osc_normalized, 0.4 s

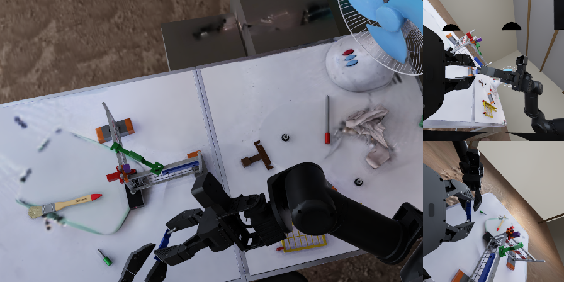R 293 77 147, 14 78 -61, 69 -52 -50, 71. L 277 103 128, 63 -77 -6, -71 -54 -45, 28. Camera 150 21 1112, 32 -11 -94, -33 -94 0

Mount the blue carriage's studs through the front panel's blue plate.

[0.000, 0.000, 0.000, 0.000, 0.000, 0.000, 0.44, 0.038, -0.042, -0.006, 0.002, -0.001, -0.004, 0.48]
